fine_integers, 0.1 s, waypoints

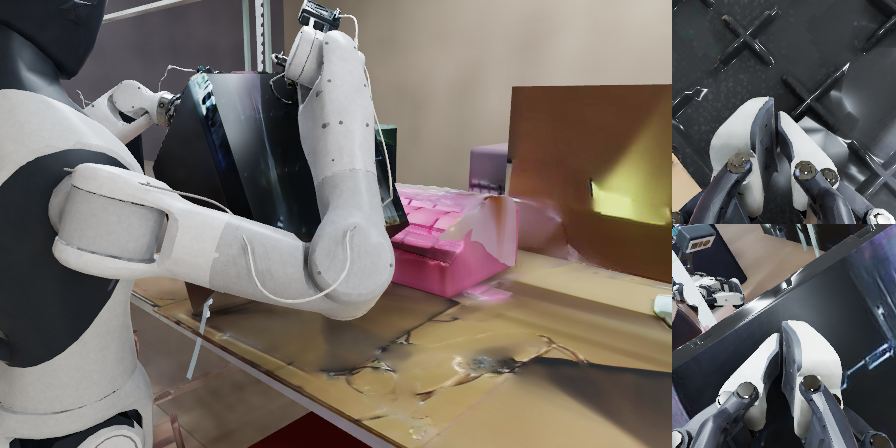R 435 -82 472, 53 84 -7, 77 -52 -37, 0. L 455 179 379, 51 -83 -21, -75 -55 36, 0. Camera -253 -881 451, 68 69 -24, 71 -70 -1
43537,-8192,47159,-17282,-5659,-13075,0,45522,17868,37855,18665,-6222,12096,0

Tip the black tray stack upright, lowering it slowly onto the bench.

43231,-8687,46470,-17423,-5756,-12883,0,46175,21028,34627,18768,-6120,12304,0
